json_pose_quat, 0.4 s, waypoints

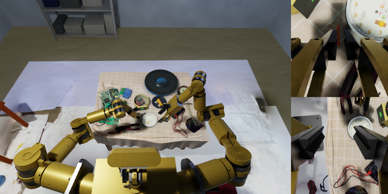R 375 -149 271, 3 40 -91, 100 -7 0, 50. L 502 -6 38, 22 -35 -91, -77 -63 6, 12. Camera -143 -17 1248, 57 -3 -82, -2 -100 2
{"right": {"position": [0.375, -0.149, 0.271], "rotation": [0.143, -0.716, -0.666, -0.150], "gripper": 0.050}, "left": {"position": [0.502, -0.006, 0.038], "rotation": [0.116, 0.886, -0.413, 0.178], "gripper": 0.012}}

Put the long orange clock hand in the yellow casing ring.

{"right": {"rotation": [0.143, -0.716, -0.667, -0.150], "gripper": 0.051}, "left": {"position": [0.505, -0.003, 0.037], "rotation": [0.115, 0.886, -0.412, 0.177], "gripper": 0.011}}
